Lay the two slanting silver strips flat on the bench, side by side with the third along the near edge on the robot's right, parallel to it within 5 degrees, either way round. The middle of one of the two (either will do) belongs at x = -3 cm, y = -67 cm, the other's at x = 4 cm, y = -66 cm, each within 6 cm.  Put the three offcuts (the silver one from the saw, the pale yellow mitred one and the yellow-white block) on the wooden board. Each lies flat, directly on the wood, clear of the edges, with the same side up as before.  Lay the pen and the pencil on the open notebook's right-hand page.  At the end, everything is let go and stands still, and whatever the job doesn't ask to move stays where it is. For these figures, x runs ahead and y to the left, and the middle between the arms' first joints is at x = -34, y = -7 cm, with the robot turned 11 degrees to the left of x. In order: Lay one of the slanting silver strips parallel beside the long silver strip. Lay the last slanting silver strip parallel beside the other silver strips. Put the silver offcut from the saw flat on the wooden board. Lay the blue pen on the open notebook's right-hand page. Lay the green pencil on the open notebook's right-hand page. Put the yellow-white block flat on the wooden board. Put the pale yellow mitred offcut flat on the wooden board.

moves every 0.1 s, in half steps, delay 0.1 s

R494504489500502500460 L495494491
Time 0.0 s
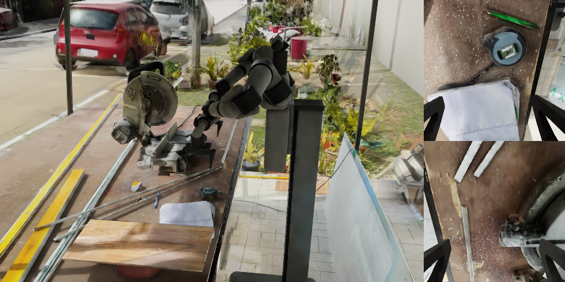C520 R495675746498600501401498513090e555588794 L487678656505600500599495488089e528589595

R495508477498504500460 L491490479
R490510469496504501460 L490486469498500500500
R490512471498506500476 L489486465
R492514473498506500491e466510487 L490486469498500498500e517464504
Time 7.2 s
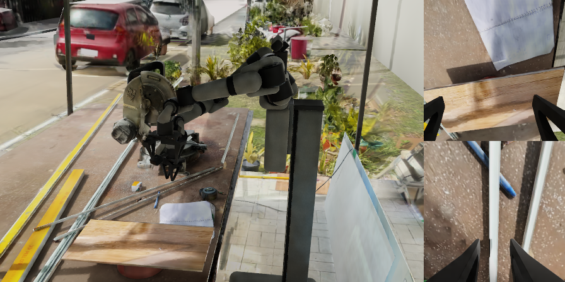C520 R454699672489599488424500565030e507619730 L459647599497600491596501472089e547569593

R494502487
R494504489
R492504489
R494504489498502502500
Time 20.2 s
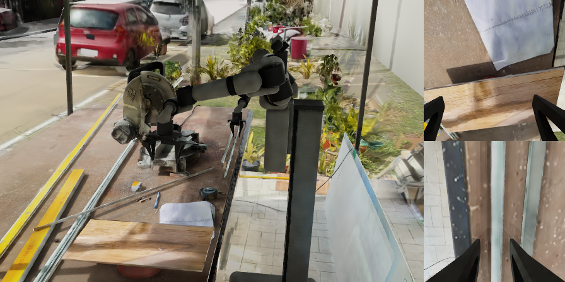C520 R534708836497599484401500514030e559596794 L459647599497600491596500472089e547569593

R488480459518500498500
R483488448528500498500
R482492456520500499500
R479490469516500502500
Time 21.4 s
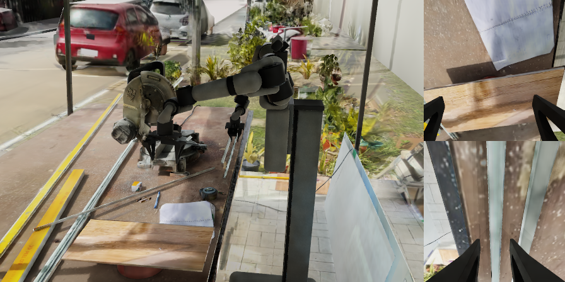C520 R531708818502599513401500515030e567581792 L459647599497600491596500472089e547569593

R502514500
R501512504
R496510503
R494510503
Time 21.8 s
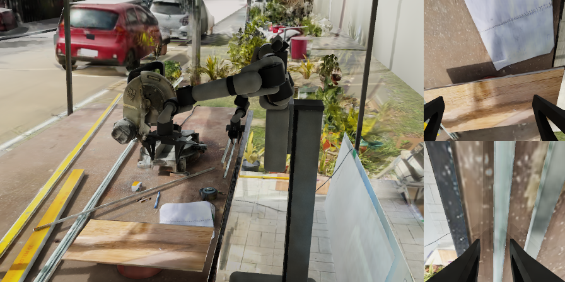C520 R532711817502599513401500514030e566583792 L459647599497600491596500472089e547569593

R496508503
R499504504
R497500505
R497500505
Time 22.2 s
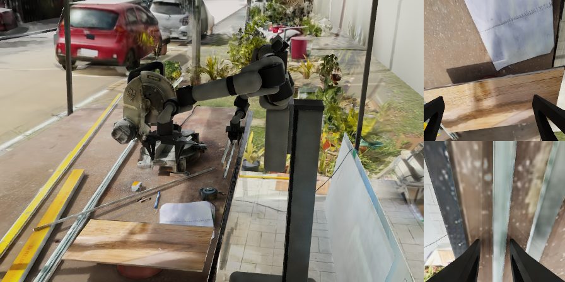C520 R532713816502599513401500514030e565584792 L459647599497600491596500472089e547569593

R497500505
R497500505
R497500505
R497500505
R497500505
R497498505
R497500505
R497500505
R497500505
R497500505
R497498505502502502470
R497500505502502500470
R498500502502502500484
R498500502502502500488
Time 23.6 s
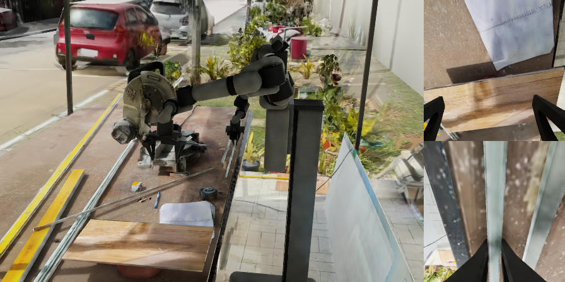C520 R532713817502599513401500514012e564584792 L459647599497600491596500472089e547569593

R498500500500500500488
R498500500500500500488
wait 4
R501484506
R501470510
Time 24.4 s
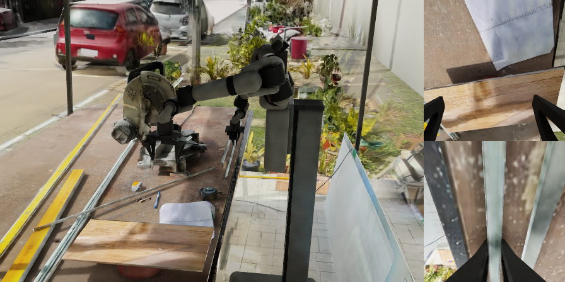C520 R531713817502599514401500515012e565584792 L459647599497600491596500472089e547569593

R506472525
R507480537
R514490555
R514492575
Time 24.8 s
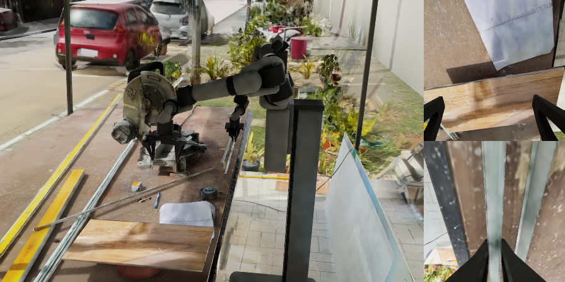C520 R531709822501599513401499514012e566582792 L459647599497600491596500472089e547569593

R519498568
R521500564
R517500564
R511500567
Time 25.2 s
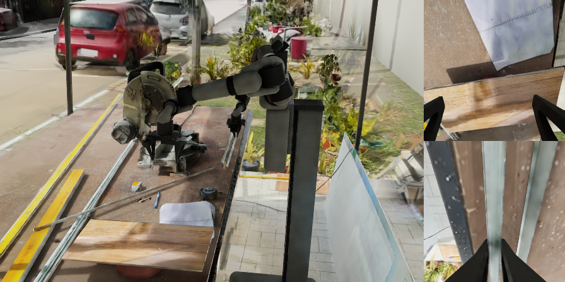C520 R534708834502599514401500516012e565585793 L459647599497600491596500472089e547569593

R515502565
R516502556
R513502551
R511502535
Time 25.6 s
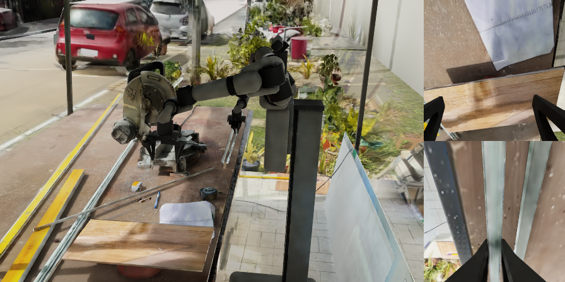C520 R535707848502599514401499516012e561591794 L459647599497600491596500472089e547569593

R510504525
R507506521
R507504523
R508504511
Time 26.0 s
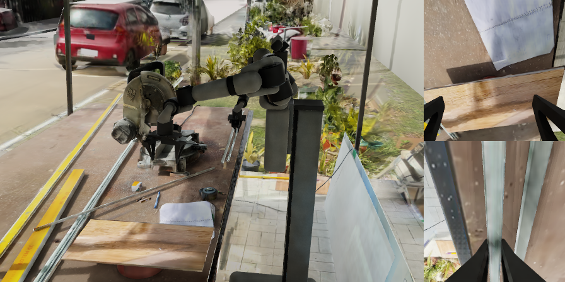C520 R536708856502599514401499516012e557597794 L459647599497600491596500472089e547569593

R507508505
R503510504
R503510504
R505510503
